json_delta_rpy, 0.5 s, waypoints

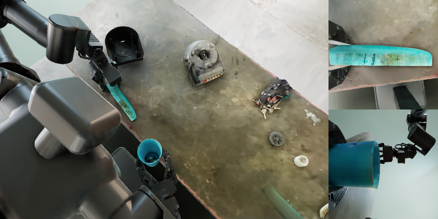R 162 -95 77, 41 91 0, 91 -41 0, 67. L 244 219 13, -2 -12 -99, -99 14 0, 38. Camera 94 -235 845, 26 26 -93, 70 -71 0

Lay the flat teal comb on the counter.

{"right": {"position": {"x": 57.1, "y": -8.4, "z": -0.8}, "rotation": {"roll": 0.2, "pitch": -0.2, "yaw": -1.1}, "grip": 0.25}, "left": {"position": {"x": 0.2, "y": 0.2, "z": -0.1}, "rotation": {"roll": 0.0, "pitch": 0.0, "yaw": -0.1}, "grip": 0.00}}
